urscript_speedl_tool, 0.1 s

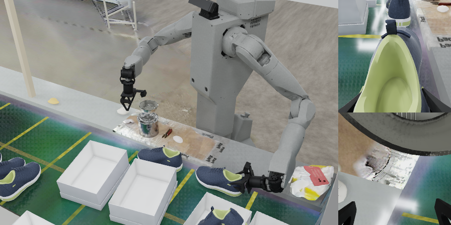R -236 1180 1804, -2 100 -3, -16 -4 -99, 89. L 321 1305 1313, -84 32 43, 46 -1 89, 62. Camera 1351, 0 56 83, 100 0 0

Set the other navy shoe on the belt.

speedl(in_tool([0.000, 0.000, 0.000, 0.00, 0.00, 0.00]), a=5) # right
rq_move(3) # right
speedl(in_tool([0.000, 0.000, 0.000, 0.00, 0.00, 0.00]), a=5) # left
rq_move(194) # left
